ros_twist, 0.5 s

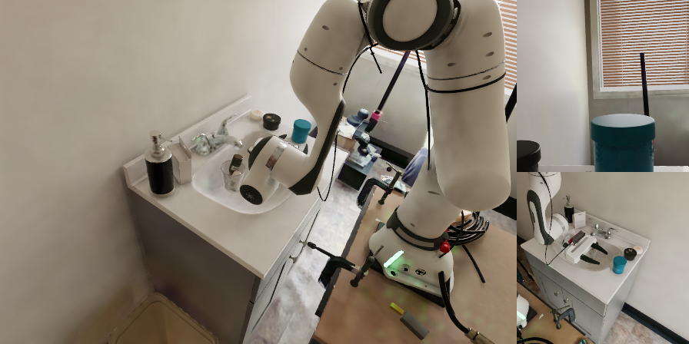R 411 -157 97, 7 -99 -8, -100 -7 -4, 77. Camera 177 622 642, 31 -68 -66, -85 -51 13

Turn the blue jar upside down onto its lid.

twist: {linear: {x: 0.000, y: 0.000, z: 0.000}, angular: {x: 0.00, y: 0.00, z: 0.00}}
gripper: {position: 0.078}
